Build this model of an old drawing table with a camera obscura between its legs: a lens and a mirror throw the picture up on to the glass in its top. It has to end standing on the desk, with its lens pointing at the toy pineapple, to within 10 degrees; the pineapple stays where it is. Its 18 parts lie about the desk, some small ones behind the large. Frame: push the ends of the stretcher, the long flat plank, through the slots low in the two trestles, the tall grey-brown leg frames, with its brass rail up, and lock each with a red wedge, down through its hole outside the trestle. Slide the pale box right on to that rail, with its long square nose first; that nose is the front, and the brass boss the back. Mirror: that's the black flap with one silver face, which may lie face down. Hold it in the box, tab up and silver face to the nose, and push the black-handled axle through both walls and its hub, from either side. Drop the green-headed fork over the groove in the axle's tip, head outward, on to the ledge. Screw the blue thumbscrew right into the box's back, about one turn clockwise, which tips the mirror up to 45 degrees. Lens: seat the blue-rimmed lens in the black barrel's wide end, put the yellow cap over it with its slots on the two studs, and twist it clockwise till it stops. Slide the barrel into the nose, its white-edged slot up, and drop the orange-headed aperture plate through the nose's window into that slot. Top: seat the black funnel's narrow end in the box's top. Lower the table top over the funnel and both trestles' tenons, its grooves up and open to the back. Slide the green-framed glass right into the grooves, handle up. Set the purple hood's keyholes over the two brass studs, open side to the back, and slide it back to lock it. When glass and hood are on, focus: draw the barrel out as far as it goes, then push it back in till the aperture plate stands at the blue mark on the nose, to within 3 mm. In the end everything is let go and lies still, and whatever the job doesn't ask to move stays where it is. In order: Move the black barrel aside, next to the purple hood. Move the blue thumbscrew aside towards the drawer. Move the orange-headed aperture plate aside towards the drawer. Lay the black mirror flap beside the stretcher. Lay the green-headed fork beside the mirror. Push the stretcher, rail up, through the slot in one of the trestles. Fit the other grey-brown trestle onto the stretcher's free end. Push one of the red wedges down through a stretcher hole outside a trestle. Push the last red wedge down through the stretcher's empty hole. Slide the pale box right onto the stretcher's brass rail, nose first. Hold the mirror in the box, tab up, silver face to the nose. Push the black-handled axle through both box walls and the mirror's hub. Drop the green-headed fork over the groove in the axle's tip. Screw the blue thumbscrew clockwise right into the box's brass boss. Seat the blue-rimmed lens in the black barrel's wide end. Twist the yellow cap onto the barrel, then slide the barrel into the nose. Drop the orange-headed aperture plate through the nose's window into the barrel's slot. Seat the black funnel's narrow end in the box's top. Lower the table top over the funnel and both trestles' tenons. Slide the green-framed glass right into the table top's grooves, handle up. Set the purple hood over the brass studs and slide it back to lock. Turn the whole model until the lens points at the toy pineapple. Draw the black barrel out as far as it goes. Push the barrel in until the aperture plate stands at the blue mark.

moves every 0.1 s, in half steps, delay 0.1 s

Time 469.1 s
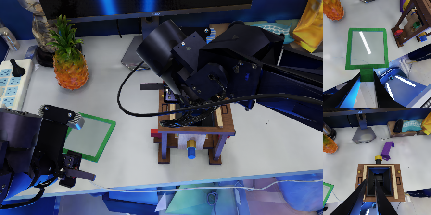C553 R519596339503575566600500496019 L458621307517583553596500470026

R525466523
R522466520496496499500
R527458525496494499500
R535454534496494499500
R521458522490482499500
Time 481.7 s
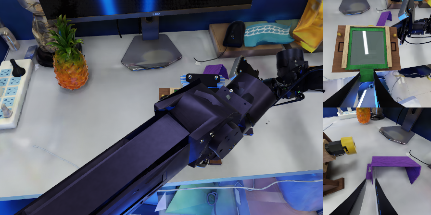C553 R547644368424556532540501592019 L521613318502583556600500497026

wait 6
L500500500500500500514
L500500500500500500512
L500500500500500500510
L503502495
L506502493
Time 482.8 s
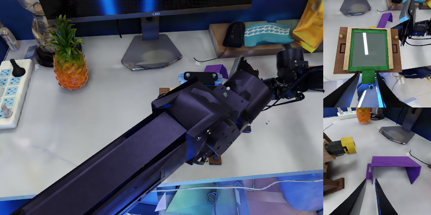C553 R547644368424556532540501592019 L521613319502582557600499498036

L504502493
R484512506 L500478477
R466524512 L495452464498498500500
R470524511 L497456470
R483520510 L483466487497490487505
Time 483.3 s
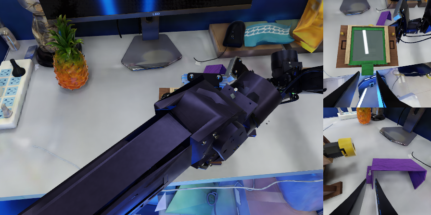C553 R541646369423555531538502592019 L522608315503583556600499497036

R491518512502502499500 L469484500493482480505
R493516511 L459488508491476471507
R496510507 L460490512490472465505
R503504505 L459496514491472463500
R505506503 L457498514491474463500
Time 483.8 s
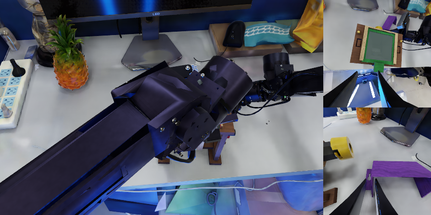C553 R540648370423554532539501592019 L512607316508586551597482515045

R503506503499502496482 L453502515491474463500
R501504502499502498482 L452504519491474463500
R501502502499502498493 L449506520493474463500
L450508518493476463500
L450510518493476461500
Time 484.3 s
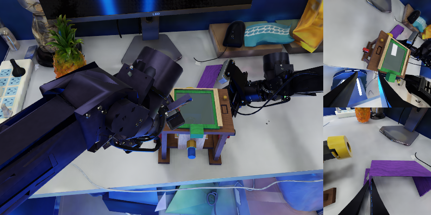C553 R540648370424556533540500592003 L497611320520586547582459539045

L449512520495476462500
L447514522495476462500
L449514522495476462500
L449516522496476460500
L451516521498478460500
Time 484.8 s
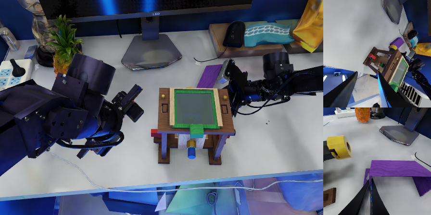C553 R540648371424556533540500592003 L484616324531582548562444555045

L474506514499488473500
L481504512500490475500
L481506510500490475500
L472512512498488475500
L483502510501492482500
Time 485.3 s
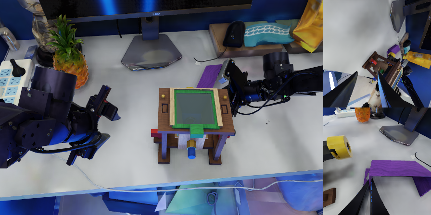C553 R540648371424556533540500592003 L475621327539577551544436563045

L494498507500494484500
L495500505500494484500
L490502506500494484500
L491502504502496486500
L495498505502496486500
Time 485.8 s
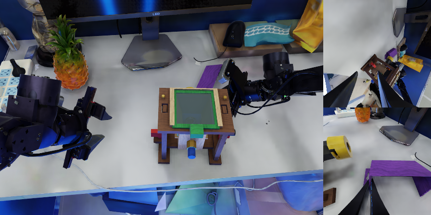C553 R540648371424556533540500592003 L472623328543573553533433566045

L495500505502496486500
L493500504502496486500
L497496503501498490500
L501492502502500492500
L506490500501502494500
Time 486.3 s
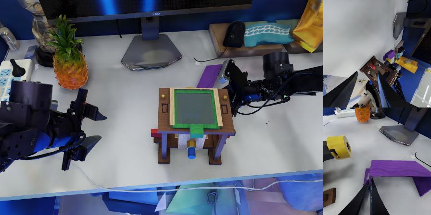C553 R540648371424556533540500592003 L470624329545571554528432568045

L506492500
L504492499
L504492499
L502494500
L502496500
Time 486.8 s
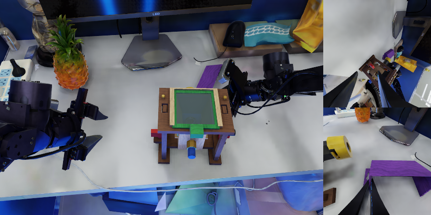C553 R540648371424556533540500592003 L470623329547570554527431567045

hold
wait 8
R506478508
R511454515
R510420517501510502498
R503388513506516510498
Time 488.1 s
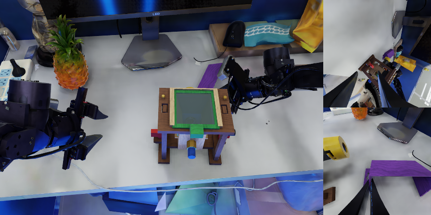C553 R544642373429561536546501589003 L470623329547570554527431567045

R497368514507520512498
R498370510505522512498
R493376502503526511498
R487376501506526510498
R474384489506528510498
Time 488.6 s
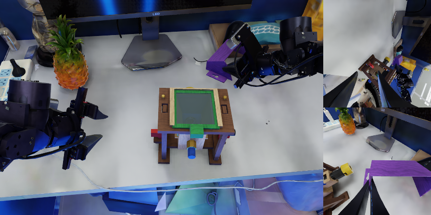C553 R545618375439559553565499576003 L470623329547570554527431567045

R462394478504532509498
R449404466503534511498
R441414462503536511498
R439436458504534509498
R440452454504534509498
